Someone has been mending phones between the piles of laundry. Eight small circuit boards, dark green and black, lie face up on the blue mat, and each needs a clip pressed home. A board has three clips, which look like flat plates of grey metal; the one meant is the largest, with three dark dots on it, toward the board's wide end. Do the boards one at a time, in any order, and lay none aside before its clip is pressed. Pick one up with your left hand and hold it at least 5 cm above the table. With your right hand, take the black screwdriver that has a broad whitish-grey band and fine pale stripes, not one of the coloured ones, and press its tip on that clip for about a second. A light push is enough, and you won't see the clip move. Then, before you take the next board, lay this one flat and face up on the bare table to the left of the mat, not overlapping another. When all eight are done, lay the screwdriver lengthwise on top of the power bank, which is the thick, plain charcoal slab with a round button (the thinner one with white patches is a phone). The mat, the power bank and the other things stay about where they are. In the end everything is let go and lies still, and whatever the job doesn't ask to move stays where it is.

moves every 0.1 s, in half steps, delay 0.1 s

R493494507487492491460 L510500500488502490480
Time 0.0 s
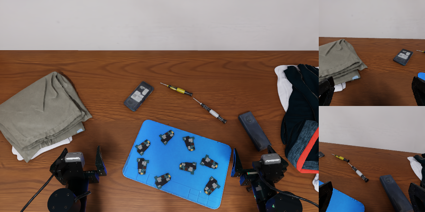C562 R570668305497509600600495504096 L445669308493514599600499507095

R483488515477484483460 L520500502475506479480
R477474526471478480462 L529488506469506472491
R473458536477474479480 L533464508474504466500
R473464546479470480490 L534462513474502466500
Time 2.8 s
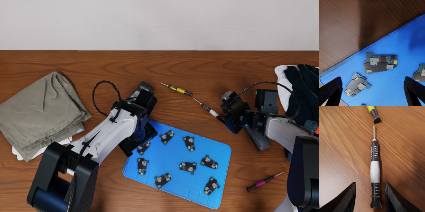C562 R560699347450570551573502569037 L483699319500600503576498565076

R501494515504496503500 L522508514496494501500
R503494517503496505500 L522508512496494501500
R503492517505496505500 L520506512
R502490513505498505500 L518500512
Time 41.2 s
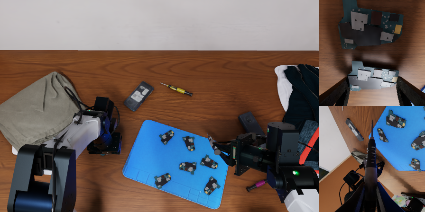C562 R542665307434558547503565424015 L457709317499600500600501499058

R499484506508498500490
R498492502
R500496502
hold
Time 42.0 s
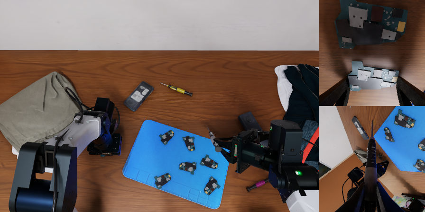C562 R542663308434556549504568427015 L457710317499600499600501499061

L502468498500500498512
L506440499
L538418493506490499500
L569402501517480497500
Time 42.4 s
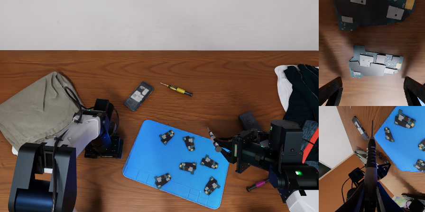C562 R542662308434556549504568427015 L456708312498600492600502499075

L594400489517472497500
L599406482515464499500
L597428480513460496500
L593446481513460496500
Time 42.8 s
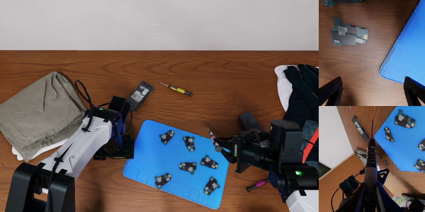C562 R542662308434556549504568427015 L468695307497600494600503507075

L579460480511462496500
L579474479511464496500
L582484477511464494500
L580490477509466494500
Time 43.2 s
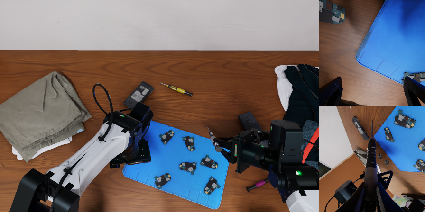C562 R542662308434556549504568427015 L480693302496600495598505521075

L578502474507466495500
L579514468505466495500
L575522468503468496500
L568532464500466498500
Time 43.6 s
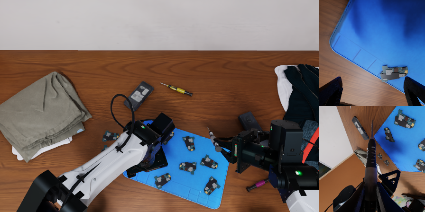C562 R542662308434556549504568427015 L492694298498600499595502532075

L558538462498468500500
L550538463498470500500
L539532469498474502500
L525530478498482500500
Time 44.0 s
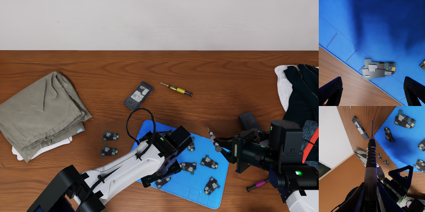C562 R542662308434556549504568427015 L501700293498600500590502544075

L513530486498488500500
L506528489498492500500
L504524489
L504522489
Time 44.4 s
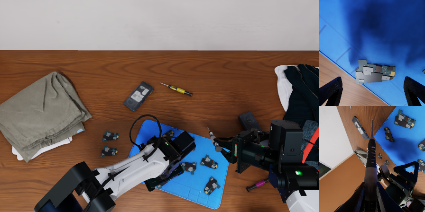C562 R542662308434556549504568427015 L503705293498600500587502549075

L504520491
L504520491
L506520491
L504514491
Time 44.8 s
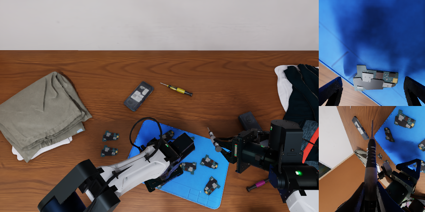C562 R542662308434556549504568427015 L503708293498600500587502549075

L504508489
L506504491
L506502491
L506502491
L506502491
L506502491
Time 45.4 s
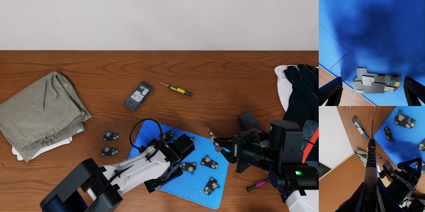C562 R542663308434556549504568427015 L502709292498600500587502550075

L505502495
L503500494
L503500494
L503500496
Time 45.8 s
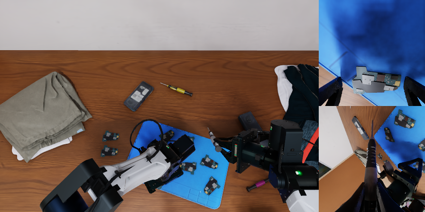C562 R542663308434556549504568427015 L503709292498600500586502551075

hold
hold
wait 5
L503502494500502500472
L505502493500502500472
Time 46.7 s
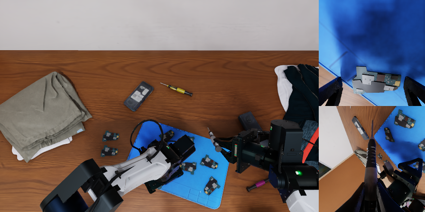C562 R542663308434556549504568427015 L504709291498600500587501550061

L499500496500500502487
L496500499500498502491
L496500499500498502491
L496500499500498502491
L493478505
L492456509
